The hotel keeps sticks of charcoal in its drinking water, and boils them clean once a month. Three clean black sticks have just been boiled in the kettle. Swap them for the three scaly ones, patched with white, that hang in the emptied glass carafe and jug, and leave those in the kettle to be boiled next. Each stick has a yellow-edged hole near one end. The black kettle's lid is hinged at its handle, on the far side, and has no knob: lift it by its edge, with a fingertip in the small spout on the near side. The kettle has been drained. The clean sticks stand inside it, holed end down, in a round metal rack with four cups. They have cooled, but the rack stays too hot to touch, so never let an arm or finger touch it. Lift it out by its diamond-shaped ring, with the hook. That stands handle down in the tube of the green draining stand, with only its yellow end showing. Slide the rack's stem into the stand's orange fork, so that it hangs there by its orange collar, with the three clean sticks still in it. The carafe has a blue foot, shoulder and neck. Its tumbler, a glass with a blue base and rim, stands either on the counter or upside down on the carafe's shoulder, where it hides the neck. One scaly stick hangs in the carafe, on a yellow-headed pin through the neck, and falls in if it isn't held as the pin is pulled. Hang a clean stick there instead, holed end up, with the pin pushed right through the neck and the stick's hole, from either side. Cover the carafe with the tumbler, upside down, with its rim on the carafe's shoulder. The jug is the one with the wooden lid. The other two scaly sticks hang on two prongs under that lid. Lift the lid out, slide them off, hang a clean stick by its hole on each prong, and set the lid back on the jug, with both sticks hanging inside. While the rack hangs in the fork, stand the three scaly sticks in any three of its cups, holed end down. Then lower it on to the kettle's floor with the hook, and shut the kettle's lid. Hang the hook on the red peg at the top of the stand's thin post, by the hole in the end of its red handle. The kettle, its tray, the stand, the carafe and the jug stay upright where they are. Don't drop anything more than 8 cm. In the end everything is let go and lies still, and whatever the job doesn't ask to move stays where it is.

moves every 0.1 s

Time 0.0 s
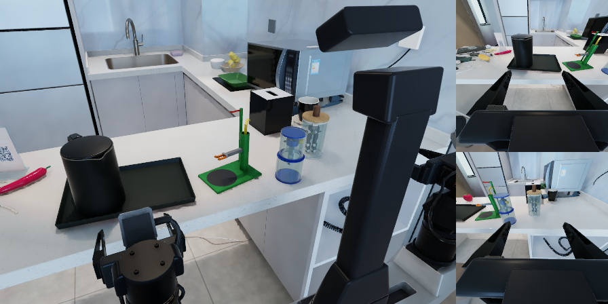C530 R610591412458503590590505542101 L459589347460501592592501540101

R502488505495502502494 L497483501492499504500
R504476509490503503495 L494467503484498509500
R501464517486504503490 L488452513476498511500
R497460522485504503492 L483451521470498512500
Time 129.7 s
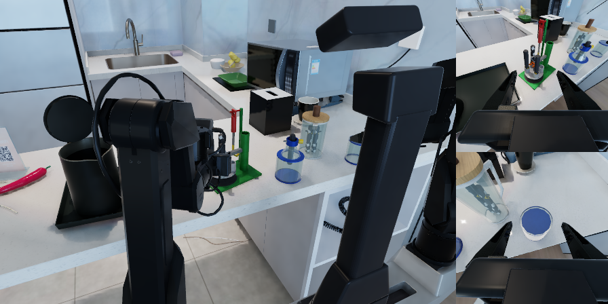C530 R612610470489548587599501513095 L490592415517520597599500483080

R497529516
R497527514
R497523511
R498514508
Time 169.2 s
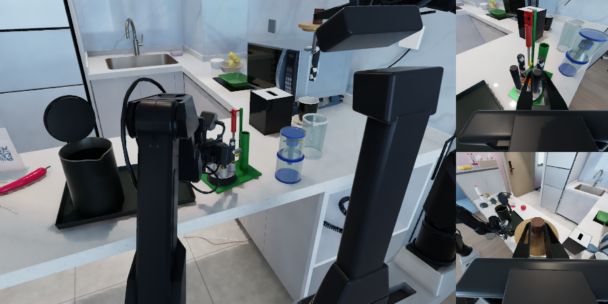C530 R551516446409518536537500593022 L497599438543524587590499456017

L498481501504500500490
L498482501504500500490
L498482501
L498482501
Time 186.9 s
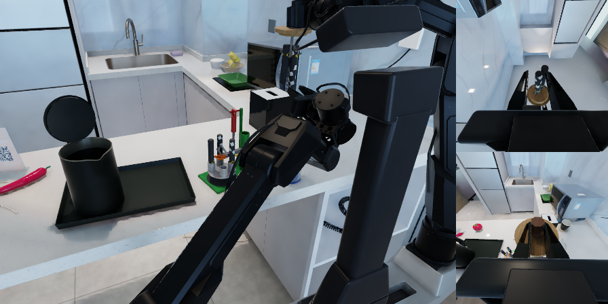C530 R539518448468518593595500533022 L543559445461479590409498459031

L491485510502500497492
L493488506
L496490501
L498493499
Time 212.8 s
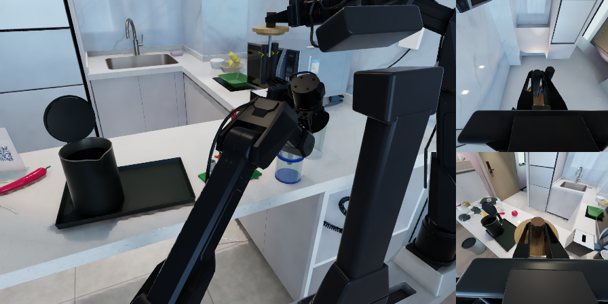C530 R524518448419519556557500582022 L528554448459479589409499458016

L500502500499500500514
L500502500499500500511
L500501500499499500507
hold
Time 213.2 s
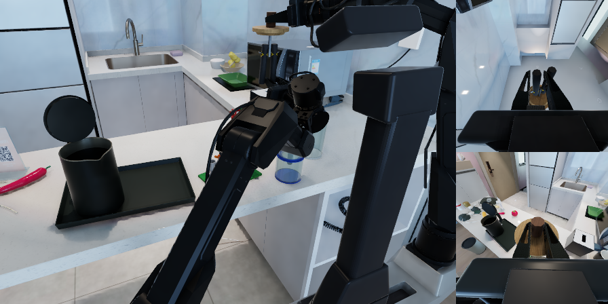C530 R524518448419519556557500582022 L528554448459479589409499458026

hold
hold
L504504494
L507507488
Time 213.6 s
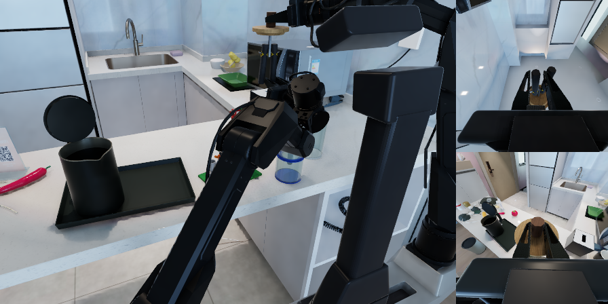C530 R524518448419519556557500582022 L528554447458480588410499457026

L511514484500501501509
L512520482500501501509
L509519488499501500511
L508517494499501500507
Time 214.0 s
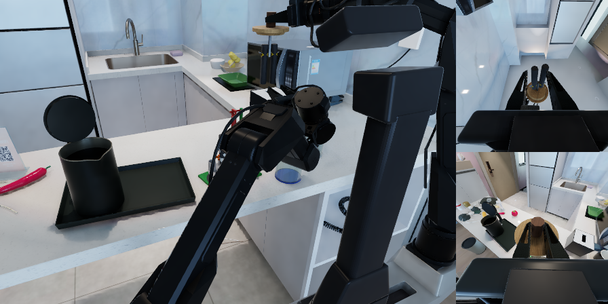C530 R524518448419519556557500582022 L530558442458479588410500457038

L505512498
L505510500
L505511501
L505511501
L505510501
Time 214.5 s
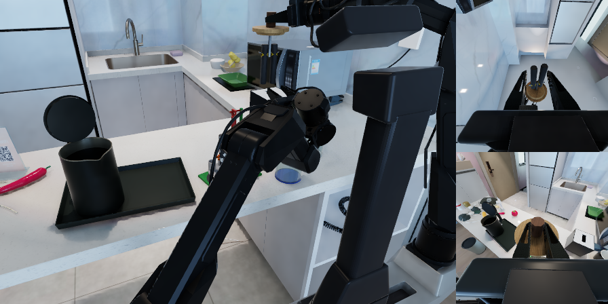C530 R524518448419519556557500582022 L530559441458479588410501457040

L505510501
L504508501
L502505500
L501502500
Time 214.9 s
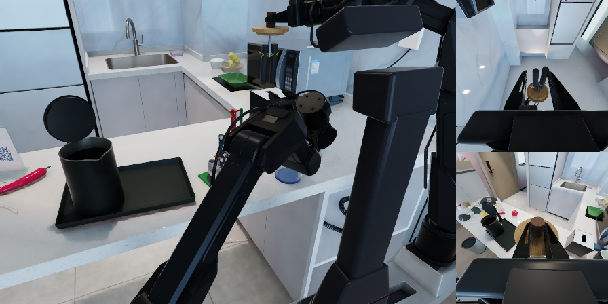C530 R524518448419519556557500582022 L531561441459479589409499458040

hold
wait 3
R510500508501502500490 L498501502497500508500
R520499515501503500490 L496503504494499516500
R532500524500505500490 L494505505491499521500
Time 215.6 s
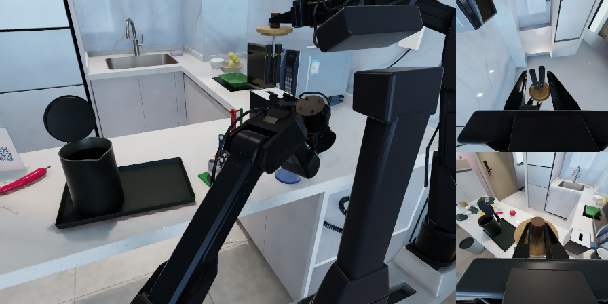C530 R528518452420519557559500581022 L532564442462479590411482458040

R538500529500507500490 L491504506491499524500
R549513539501509500490 L487502509487499535500
R558524546501510500490 L483497511485498544500
R552534541499509498490 L479493512486498545500
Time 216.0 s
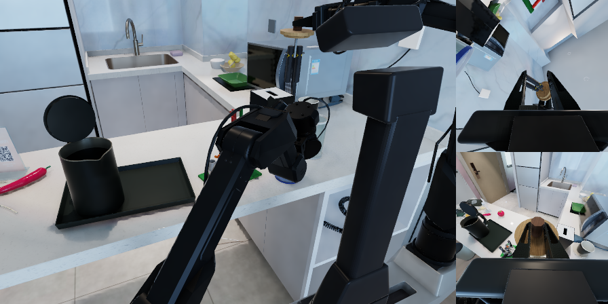C530 R546523467427517566567500575022 L530569446473480594438428467040

R540535532499507498490 L479492512487499544500
R530533523500505499490 L480490510489499536500
R529533521500505500490 L480488509492499528500
R527533520500505500490 L482486507494500525500
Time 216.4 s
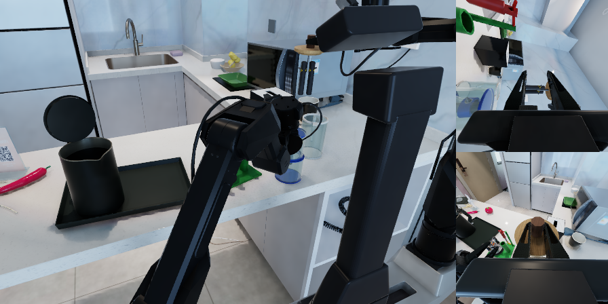C530 R558536476431518570571499570022 L526571451482485597485403482040

R527533521499505499490 L482488506494501525500
R527534521499505499490 L482490505493501525500
R527534522500505499490 L481490504493501525500
R522531518499504499490 L482489503494502525500
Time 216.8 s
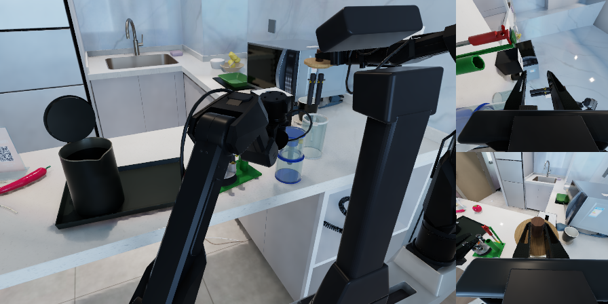C530 R568547484436517575576499565022 L522573454490492599524403495040

R518527515498503499490 L481490502495502524500
R512518510 L480492501495503524500
R509510507 L481493501494503524500
R504505503 L480493499494503524500
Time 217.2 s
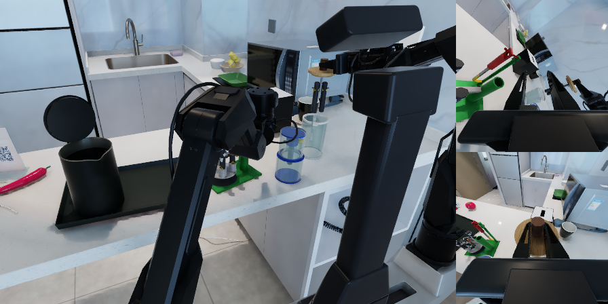C530 R573553487437519576577499564022 L517576455497501600559419503040

R501503502 L481492498495504524500
L480493497496505523500
L480494496496505522500
L480495494495506522496
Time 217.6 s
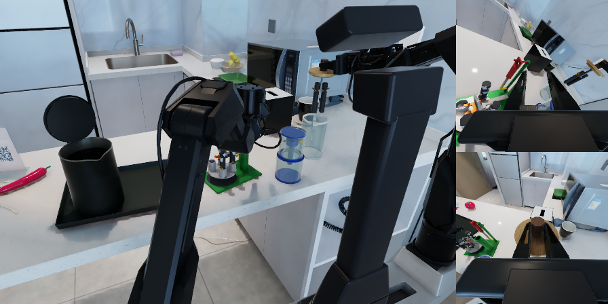C530 R573554488437519576577499564022 L512579455504511599584446503040

L481495493495507522500
L480494492496507522500
L480495492497507521500
L481498494497508520500
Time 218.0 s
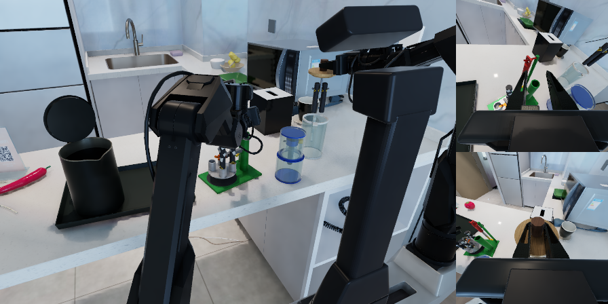C530 R573554488437519576577499564022 L507583453511522597597478494037

L482500497497508520500
L484504500497507518500
L487507503497507515500
L492505508499504507500
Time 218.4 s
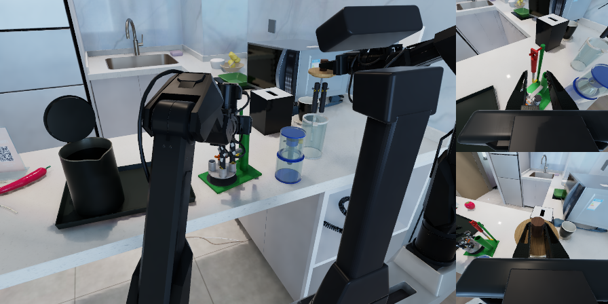C530 R573554488437519576577499564022 L503587453515530594599502484037

L495504513
L498508512
L498509509
L497506505
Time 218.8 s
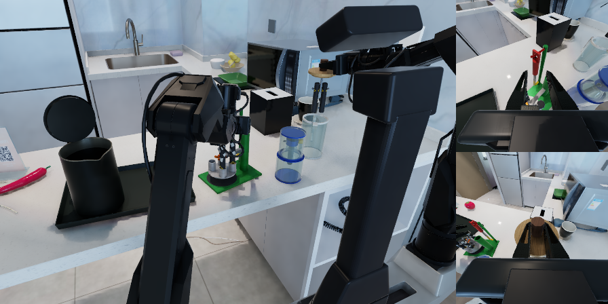C530 R573554488437519576577499564022 L503589456515530594599502484037

L497502503
L497499502
L497499501
L497499501
L497499501
L498499500
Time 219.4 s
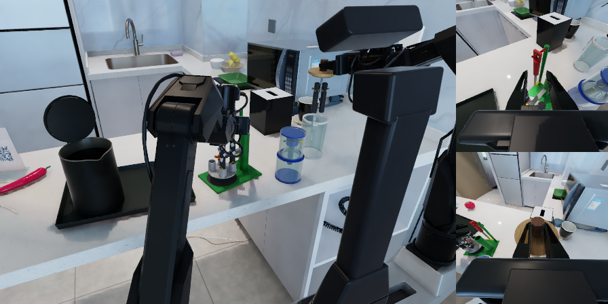C530 R573554488437519576577499564022 L502589457515530594599502484037

hold
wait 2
R500508500
R500515500
R500527499
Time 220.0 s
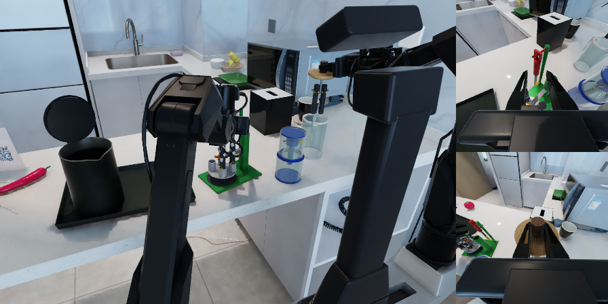C530 R573556488437517576577499564022 L502589457515530594599502484037

R500533499
R500536500
R500534500
R500532500
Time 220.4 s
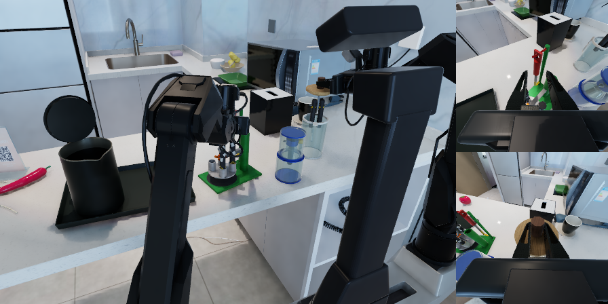C530 R573569488437518576577499564022 L502589457515530594599502484037

R500532499
R501532499
R500532499
R500532500
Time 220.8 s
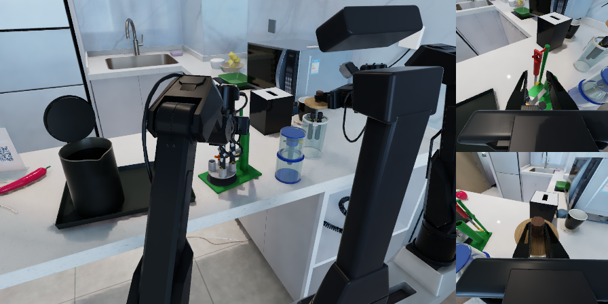C530 R573581488437518576577499564022 L502589457515530594599502484037

R500533500
R500528500
R500522500
R500514500
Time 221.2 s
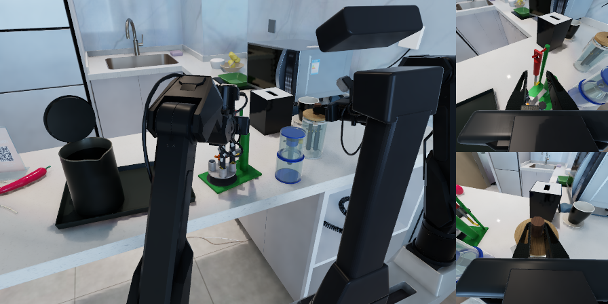C530 R573590488437519576577499564022 L502589457515530594599502484037

R500511500
R500507499
R500503499
R500502500
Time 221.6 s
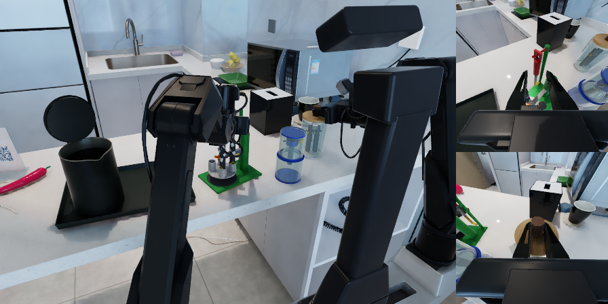C530 R573592488437518576577499564022 L502589457515530594599502484037

R500502500
R500502500
R500502499
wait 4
R500501500500500500520
R500501500500501500520
R500501500500501500516
hold
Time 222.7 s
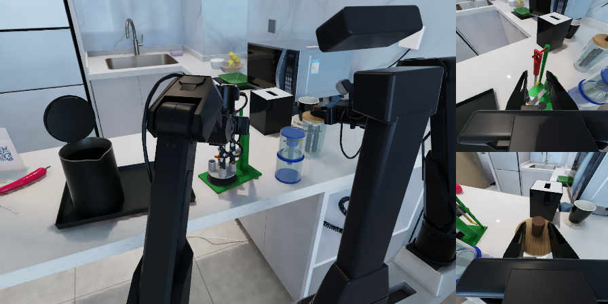C530 R573592488437518576577499564041 L502589457515530594599502484037

hold
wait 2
R507495492
R514490484
R521479467498507500500
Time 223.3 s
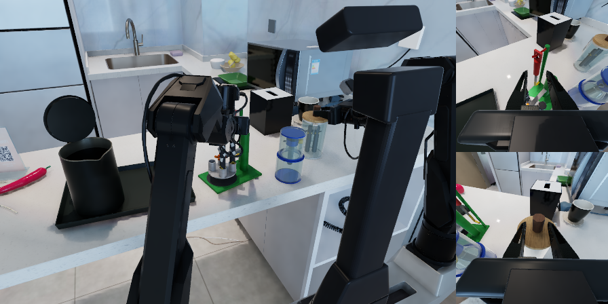C530 R576590483439519577579499562041 L502589457515530594599502484037

R524473454496514499500
R518475450497515499500
R513481455498515499500
R509493468497511498500
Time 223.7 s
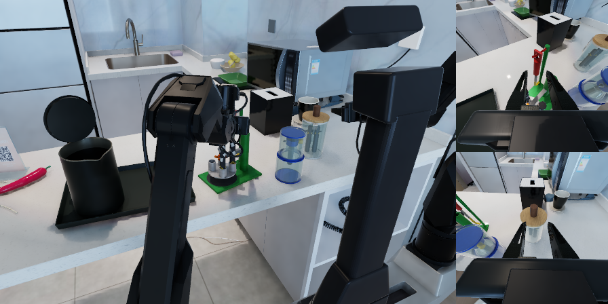C530 R585583467459525588591500542041 L502589457515530594599502484037

R505495478498505499500
R502497490
R500499495
hold
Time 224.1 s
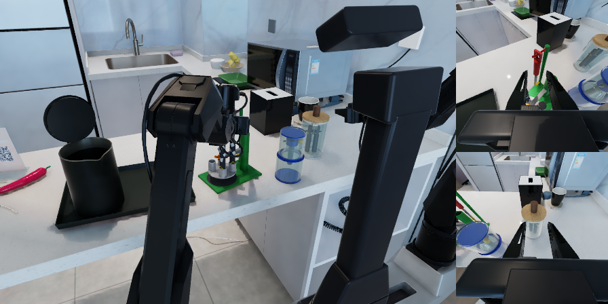C530 R585582463462526589592500539041 L502589457515530594599502484037

hold
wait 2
L502504507501499500500
L504507513502498499500
L506513521501498499495
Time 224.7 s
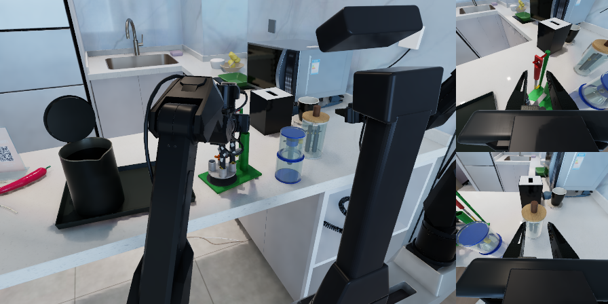C530 R585582463462526589592500539041 L502588460514527595599501485036

L507522525499498500495
L507520520498499500494
L505518512
L504512505
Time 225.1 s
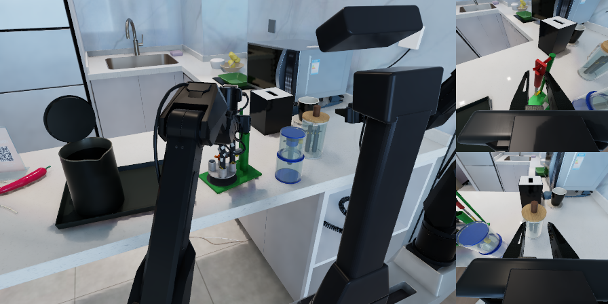C530 R585582463462526589592500539041 L503591466513527595599501487029

L503508502
L503507501499500500472
L503506501499500500472
L502507501499500500485
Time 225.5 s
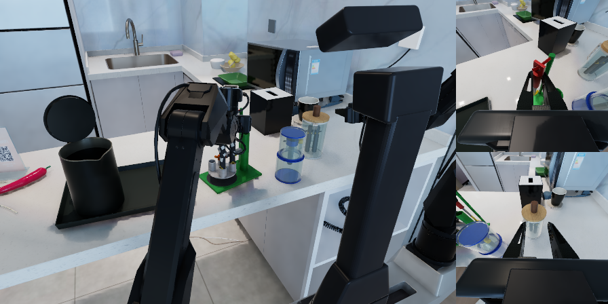C530 R585582463462526589592500539041 L504592466513527595599501486016

L502506500499500500485
L501506500499500500485
L501505500
L501504500
L501504500
L501504500
L501503500
L501503500
L501503500
L500503500
L500500500
L499497499
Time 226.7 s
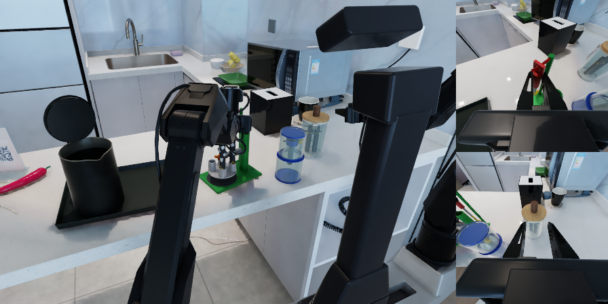C530 R585582463462526589592500539041 L504592467513527596599501487016

L498496499
L497493499
L494492497
L493492495
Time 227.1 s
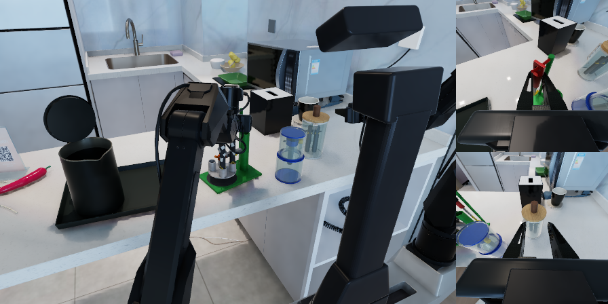C530 R585582463462526589592500539041 L504592467513528595599501486016

L491491493
L488490493
L486490491
L485490490
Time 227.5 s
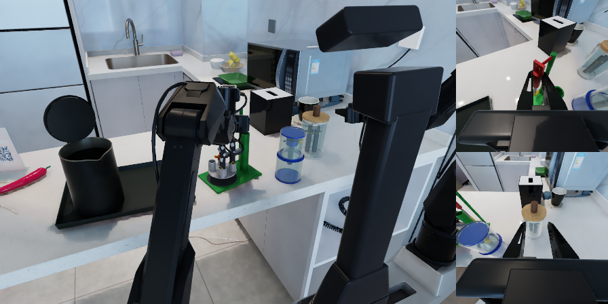C530 R585582463462526589592500539041 L502591465514527595599500486016

L483490489
L483490489
L487480492501500501490
L493460496503501500490
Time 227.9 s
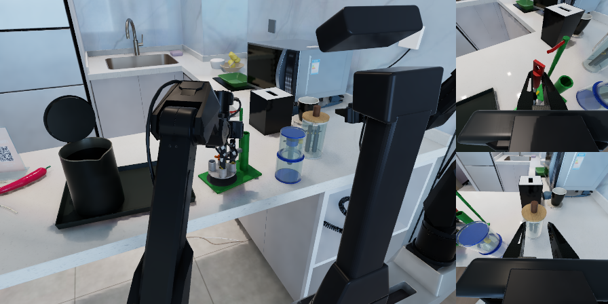C530 R585582463462526589592500539041 L498595462513534593599501486016

L496445498505501499490
L496441499506501499490
L496444498506501500490
L496447497505501500490
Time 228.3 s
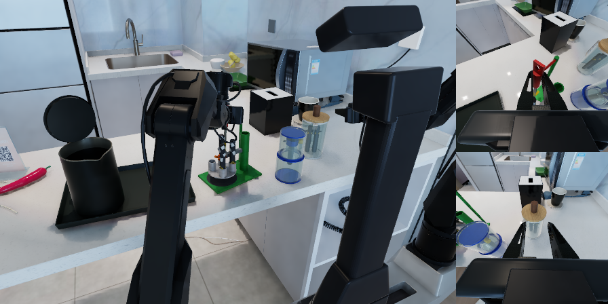C530 R585582463462526589592500539041 L498585462514537592599501484016

L496445497506501499490
L496436498509501498490
L496434498509501498490
L496446496505501499490
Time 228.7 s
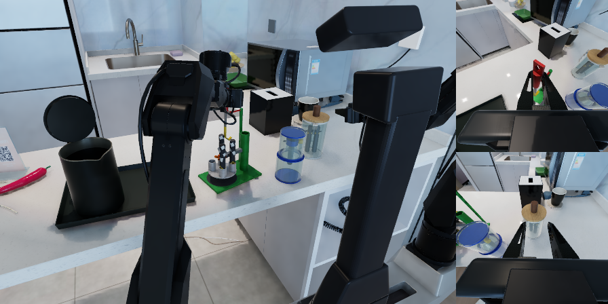C530 R585582463462526589592500539041 L498572462516535592598500483016

L496451496504502500490
L496451496504502500490
L495458497505501500490
L496467498504500500490
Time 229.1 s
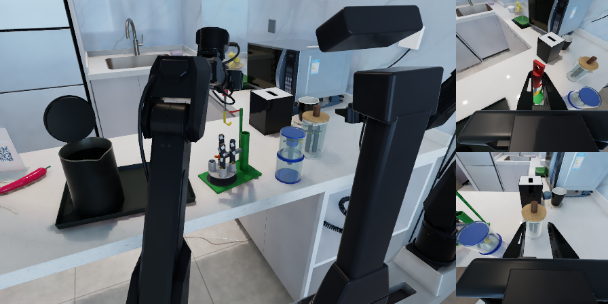C530 R585582463462526589592500539041 L498560461518534592598500481016

L496479497
L497486499503500500490
L495492492503499499490
L492493484503497499490
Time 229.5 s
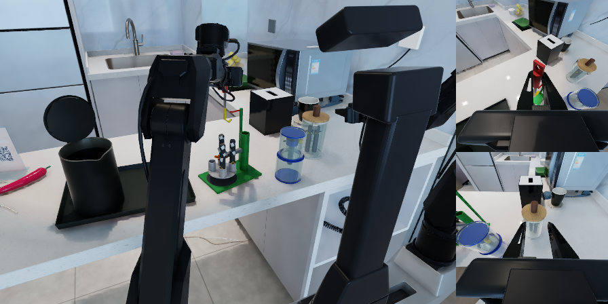C530 R585582463462526589592500539041 L498560461518534592598500481016

L489490474503496499490
L488476469506495499490
L488471466507495499490
L489473466507496498490
